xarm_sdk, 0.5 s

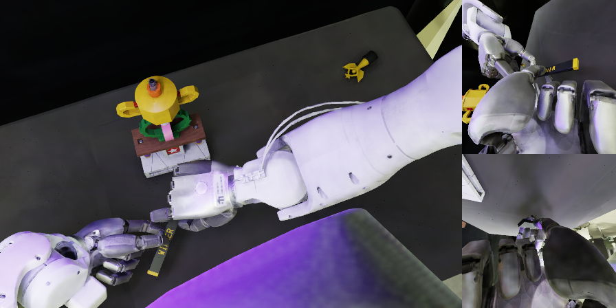R 374 58 88, 3 46 -89, -58 -72 -38, 15, tips -27 -85 196, -23 -104 194, -14 -76 99, 6 -79 90, 22 -88 79. L 356 81 73, -37 -88 -30, 42 13 -90, 5, tips -39 89 191, -37 101 189, -18 73 100, 1 74 93, 22 80 85. Camera 187 29 789, 35 -14 -93, -37 -93 0
right.set_servo_cartesian([374.0, 58.0, 87.6, -156.6, 14.3, -32.9])
right.set_gripper_position(132)
right.move_thumb(-27.3, -84.6, 196.3)
right.move_index(-22.9, -104.4, 194.0)
right.move_middle(-13.6, -76.3, 99.5)
right.move_ring(5.9, -79.0, 90.2)
right.move_little(22.2, -87.8, 79.2)
left.set_servo_cartesian([355.7, 80.9, 73.3, -108.5, 18.8, 151.2])
left.set_gripper_position(46)
left.move_thumb(-38.6, 89.0, 190.8)
left.move_index(-36.9, 100.5, 189.4)
left.move_middle(-18.3, 73.3, 99.9)
left.move_ring(1.0, 74.2, 93.0)
left.move_little(21.6, 80.3, 85.3)

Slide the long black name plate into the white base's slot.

right.set_servo_cartesian([374.0, 58.0, 87.6, -156.8, 13.9, -32.6])
right.set_gripper_position(273)
right.move_thumb(-29.7, -78.5, 199.4)
right.move_index(-24.6, -109.4, 196.4)
left.set_servo_cartesian([355.8, 80.8, 72.8, -108.5, 18.7, 151.3])
left.set_gripper_position(0)
left.move_ring(1.1, 74.1, 93.1)
